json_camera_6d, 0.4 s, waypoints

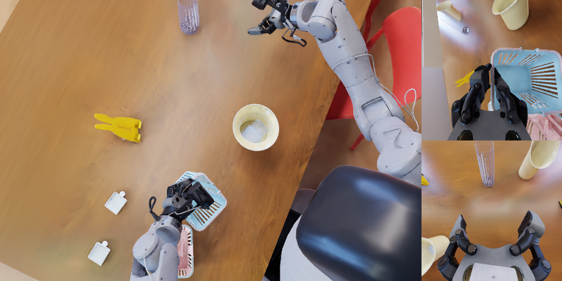R 141 -389 1244, -71 -23 67, 44 -88 17, 121. L -67 121 1151, 27 -65 71, 58 70 42, 2. Camera 1368, 0 -19 -98
{"right": {"position": [0.141, -0.389, 1.244], "rotation": [-0.551, -0.419, -0.721, 0.444, -0.879, 0.172], "gripper": 0.121}, "left": {"position": [-0.067, 0.121, 1.151], "rotation": [0.768, -0.301, -0.565, 0.582, 0.696, 0.420], "gripper": 0.002}}

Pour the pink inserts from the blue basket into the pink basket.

{"right": {"position": [0.141, -0.389, 1.244], "rotation": [-0.551, -0.419, -0.721, 0.444, -0.880, 0.172], "gripper": 0.121}, "left": {"position": [-0.068, 0.095, 1.193], "rotation": [0.589, -0.487, -0.645, 0.734, 0.657, 0.175], "gripper": 0.000}}
